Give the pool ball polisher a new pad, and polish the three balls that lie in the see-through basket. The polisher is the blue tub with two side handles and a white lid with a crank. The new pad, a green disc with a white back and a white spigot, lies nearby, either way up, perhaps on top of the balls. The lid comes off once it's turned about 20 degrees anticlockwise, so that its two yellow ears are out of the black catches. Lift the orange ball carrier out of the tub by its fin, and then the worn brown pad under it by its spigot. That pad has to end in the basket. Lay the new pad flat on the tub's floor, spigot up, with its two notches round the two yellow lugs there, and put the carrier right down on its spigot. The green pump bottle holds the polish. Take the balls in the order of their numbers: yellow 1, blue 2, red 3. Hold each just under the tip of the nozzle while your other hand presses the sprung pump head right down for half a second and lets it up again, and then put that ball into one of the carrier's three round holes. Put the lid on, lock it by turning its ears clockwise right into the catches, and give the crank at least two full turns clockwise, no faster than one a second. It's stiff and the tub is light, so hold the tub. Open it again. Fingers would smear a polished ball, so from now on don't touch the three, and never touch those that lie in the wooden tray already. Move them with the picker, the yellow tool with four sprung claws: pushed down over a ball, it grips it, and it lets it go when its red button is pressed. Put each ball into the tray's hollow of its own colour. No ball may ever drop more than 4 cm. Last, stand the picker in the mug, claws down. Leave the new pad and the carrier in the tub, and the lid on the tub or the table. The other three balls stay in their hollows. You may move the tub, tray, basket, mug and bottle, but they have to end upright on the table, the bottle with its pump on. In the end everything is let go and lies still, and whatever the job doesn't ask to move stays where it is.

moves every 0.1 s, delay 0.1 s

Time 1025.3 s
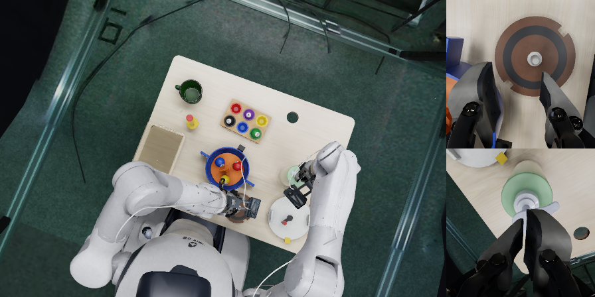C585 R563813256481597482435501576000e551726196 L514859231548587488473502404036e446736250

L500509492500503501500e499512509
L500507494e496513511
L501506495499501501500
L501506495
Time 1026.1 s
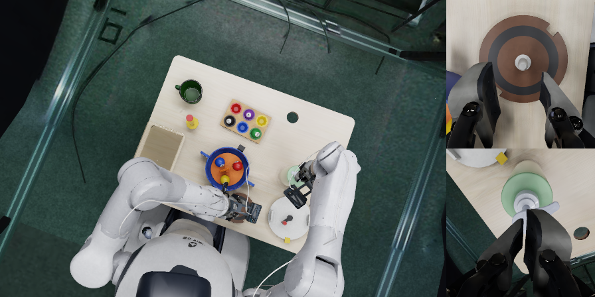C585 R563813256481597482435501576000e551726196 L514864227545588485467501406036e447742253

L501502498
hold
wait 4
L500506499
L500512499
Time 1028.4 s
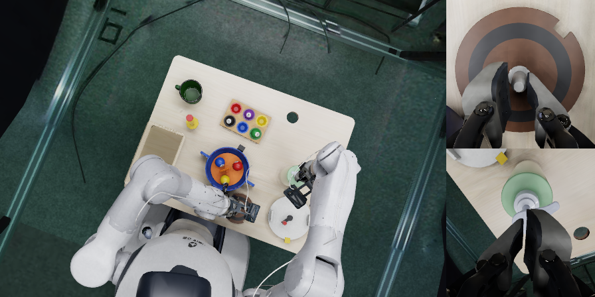C585 R563813256481597482435501576000e551726196 L514880225544588484465500406013e451756256

L500481501
L501476501
L501474501
L501478501
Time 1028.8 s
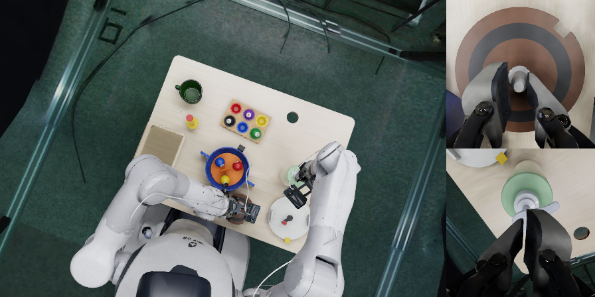C585 R563813256481597482435501576000e551726196 L514874225544588484466500406013e450751255

L500484501
L500492501
L500496501
hold
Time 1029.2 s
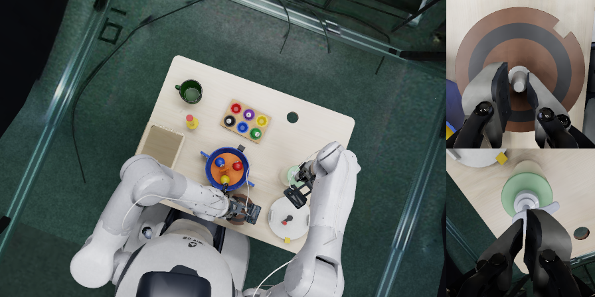C585 R563813256481597482435501576000e551726196 L514868226544588484465500406013e447747255

hold
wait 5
R500501497502498500514 L499494500500503500490
R500501495504496500509 L498488500500505500490
R500502485506491499513 L495476502501510500490
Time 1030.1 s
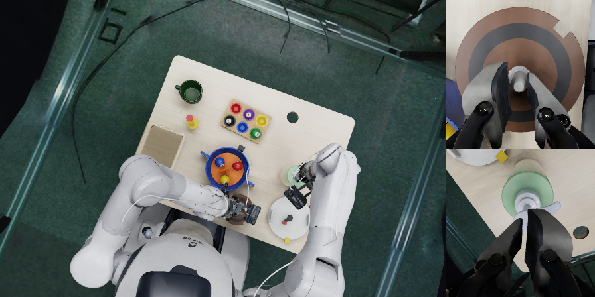C585 R563814256482597483435501576002e551726196 L514867225544588483464500407013e447746255

R499503477507486498506 L491467503501515500490
R497501481505490499505 L495476504501510499490e484483500
R498502477503491500510 L492480505501508499490e482487502
R501504469503488499510 L484478502499512500490
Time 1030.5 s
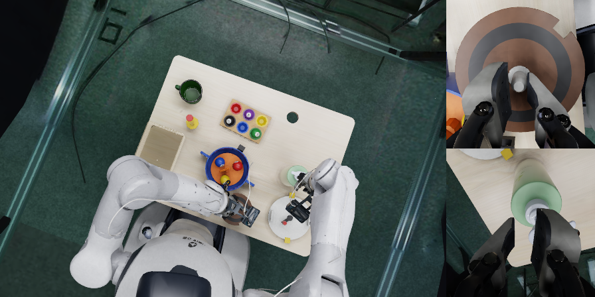C585 R564815248486598489424496565016e553721185 L510857226540588476449500414013e441736254

R502505466503489499506 L484476505500512500490
R505507466501490499505 L481480508501511500490
R508510465499490499500 L476483508501511500490
R509511464498490500500 L474484509500511500490
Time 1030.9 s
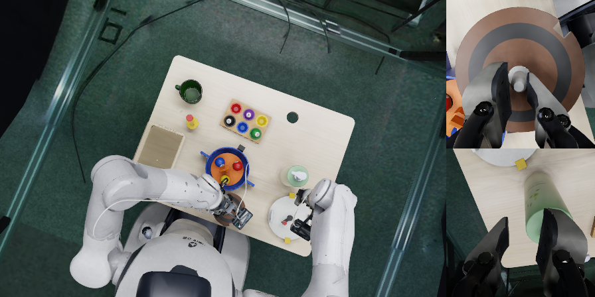C585 R566817236490599490414497551026e554718175 L503848227535589469434500425013e433730253

R506507477499494500500 L483490506500507500490
R509512480498494500500 L481493508500506500490
R514518478496492500500 L472493509500510500490e472498506
R515523473494492501500 L467492512500510500490e466499507
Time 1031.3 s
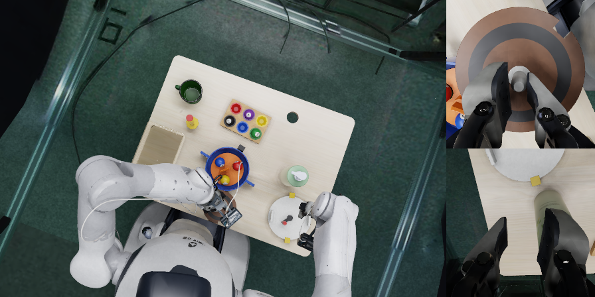C585 R570821226492599486409499540027e556717170 L494844230530589465424500435013e425727253

R509516482496495501500 L480495507499505499490
R509520487495496501500 L479498507499505500490
R513527489493494501500 L472499510500508500490
R516533486491493501500 L467499514500509500490
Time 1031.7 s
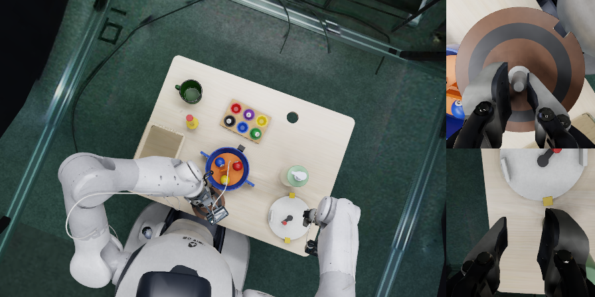C585 R574827220493598480406500533027e558719171 L485842233527588462418500442013e416727255

R510522491494496501500 L479499509499505500490
R508523495494497502500e513515517 L479501509499504500490
R510530496493495502500e515521524 L473502512500507500490
R509537496491494503500 L468504514500507500490
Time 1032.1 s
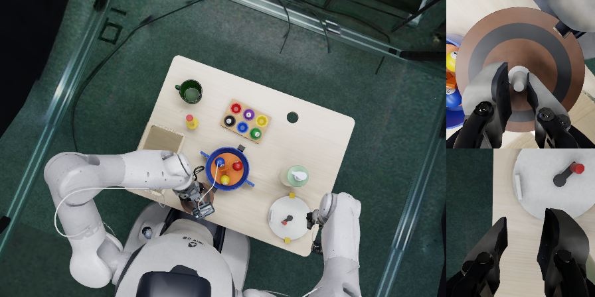C585 R579837216494595470403502526027e563724179 L475842237523589460412501452013e407728256

R504525498494496502500 L479503509499504500490
R502525499494497502500 L478504509499503500490
R503530501493495502500 L472506513499506500490
R503536500491494503500 L467508516499506501490
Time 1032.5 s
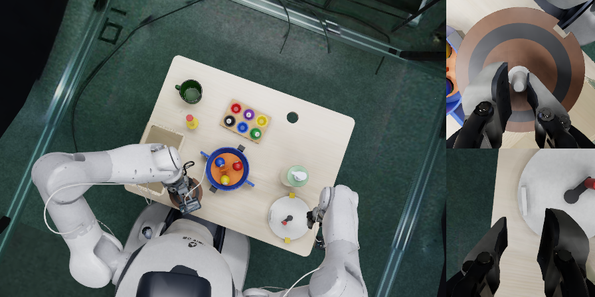C585 R583850215494591459402502519027e567734190 L463843243519589458408501461013e398730257

R501523500495497502500 L480505510
R500515500497498501500 L481506510499502500490
R500512501498498501500 L474508514499505500490e497499498
R499515501497498502500 L468511518499505501490e497499498
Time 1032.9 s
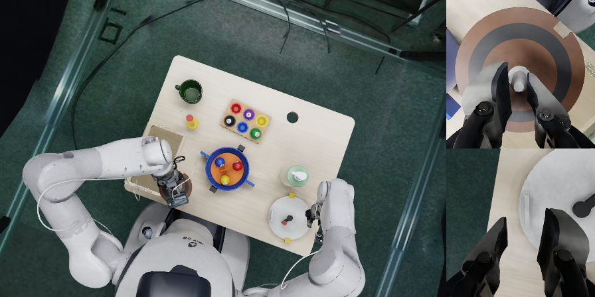C585 R584859215494588453401501515027e569742197 L453845247516588456405501468013e392732257

R499509501 L467512520500505501490
R499504501 L469512520500504500490
R499500501 L469512519500503500490
R498500501 L481508511
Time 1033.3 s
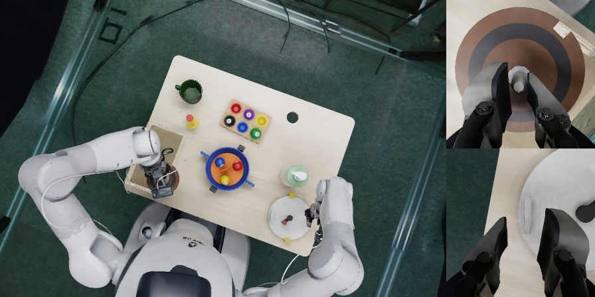C585 R584862215494587450401500514027e570745200 L441849255512589455403501476013e390733257

R498500501 L484509509499501501490
R498500501 L483510510499503501490
R498500501 L482510512
R498500501 L486508509499502500490
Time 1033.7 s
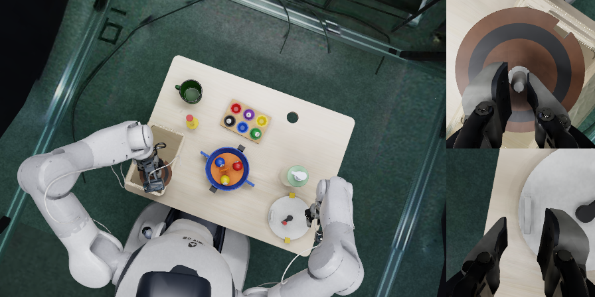C585 R584862215494587450401500514027e570745200 L435852259510589455402501479013e389735258

L488507507
L491506505
L492505503500501501490
L493504503
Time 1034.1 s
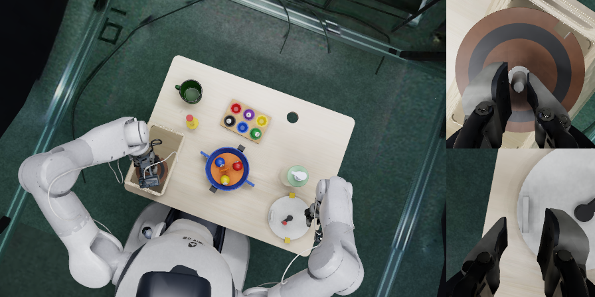C585 R584862215493587451401500513027e570745200 L430855263509589454402501481013e388737258

L494504502
L495504502
L495504502
L494504502
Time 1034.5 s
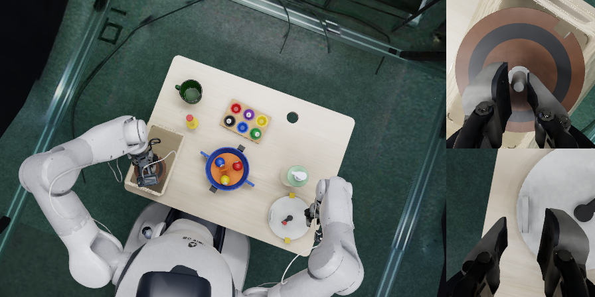C585 R583862215493587451401500513027e570745200 L429856264509589455402500482013e388738259

L494504502499501500490
L496503500
L498502500
hold
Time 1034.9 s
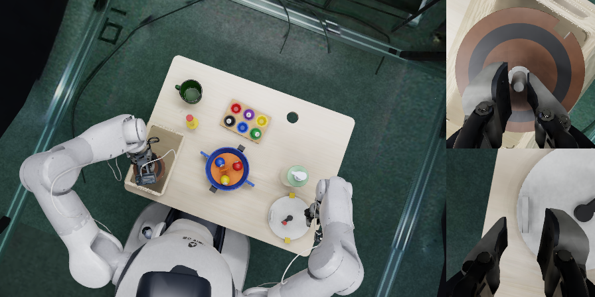C585 R583862215493587451401500513027e570745200 L428856265509588454401501483013e389738259

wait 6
R500506500 L500504499
R499512500 L500507499
R499522500 L501517499
R499528500 L503524499
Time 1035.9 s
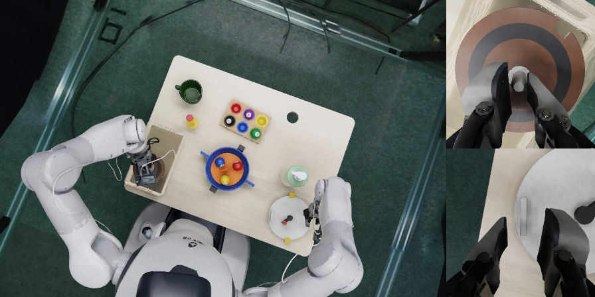C585 R583865215493587450401500513027e570747201 L427859264508588454401500483013e389740260

R499528499 L502530498
R500525499 L501532499
R501517500 L500529499
R501510500 L501526499
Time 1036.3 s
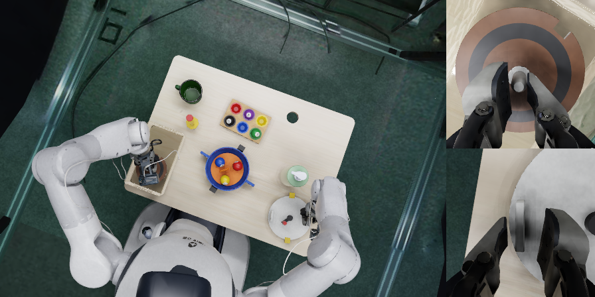C585 R582874215493587450401500513027e571753204 L427869264508588454401500483013e392747264

R501505501 L502519500
R501502501 L501514500
R502501501 L501509501
R502501501 L501507500
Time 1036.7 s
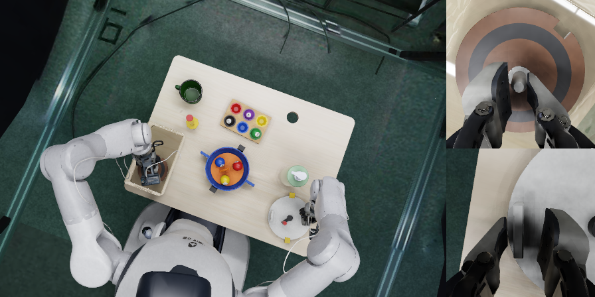C585 R582876214493586450401500513027e571755205 L427878264508588453401500483013e394753267

R502501501500500499472 L502503500501500499522e507499501
R501500501500500499472 L502501500500500499522e507497501
R501500501500500500483 L499499501500500500519
R501500501501500500492 L500499502500499500505
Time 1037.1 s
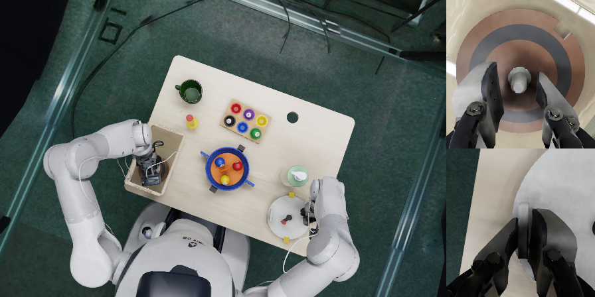C585 R582877214494586450401500513008e571755205 L428879263509588453401501483031e396754267

R501500501501500500492
R501500500500500500492
hold
R501497500 L500497501
R501494500 L500494501
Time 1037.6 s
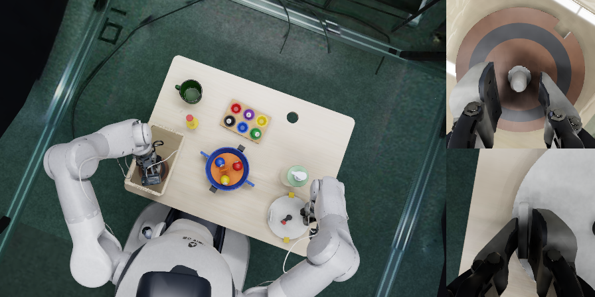C585 R582877214494586450401500513009e571755205 L428879264509588453402501483034e396754267

R501485501 L500485500
R502478500 L500477499
R503473500 L501470500
R503470499 L500466501e496472488
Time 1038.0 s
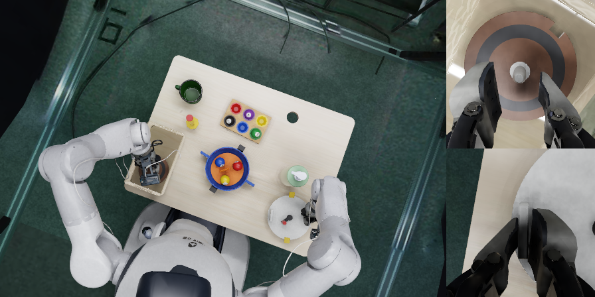C585 R582870215493586450401499512009e570751203 L428872264509588453402501482034e394748265

R502478500 L500471501e497476489
R502488500 L500479501
R502494498 L500486500
R502495498 L500489500
